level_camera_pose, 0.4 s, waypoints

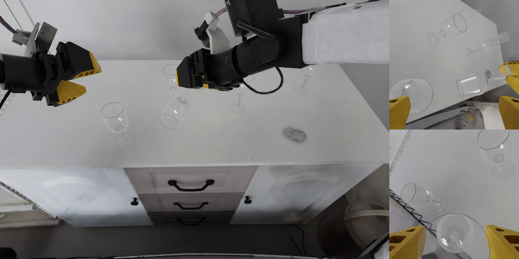R -3 300 383, -66 64 39, 74 47 49, 52. L -218 278 359, 65 53 55, 68 -72 -11, 79. Camera 505, 1 77 63, 100 -1 0
R499575346434564539574547549052 L445570340565553555568428489079

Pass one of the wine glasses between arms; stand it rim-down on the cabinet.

R499586342461581543577503564046 L446579340536576553593466485078
